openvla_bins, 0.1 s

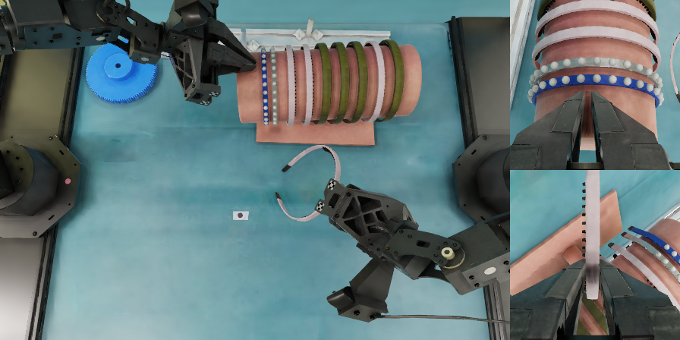R 120 39 535, -41 -28 87, -79 -37 -49, 8. L -9 -165 542, 86 9 51, 5 97 -25, 0. Camera 690, -2 -26 -96

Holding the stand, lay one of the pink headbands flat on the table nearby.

117 129 131 128 124 131 0 128 128 128 128 128 129 0
